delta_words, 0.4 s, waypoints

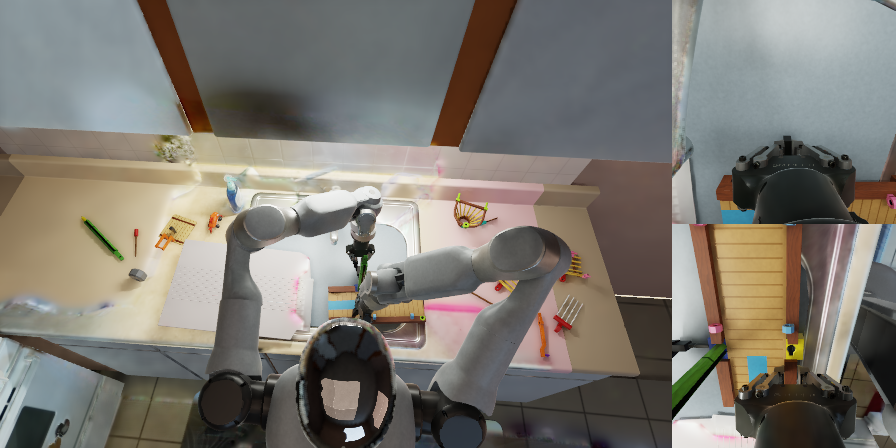R 66 1186 381, -25 97 -1, 3 -1 -100, 19. L 86 1209 562, -1 98 -20, 100 1 4, 12. Camera 1228, 1 85 52, 100 -1 0

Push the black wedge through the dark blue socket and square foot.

R right 0 tipaway 0 close 19 L up 1 near 12 tipaway 0 close 12
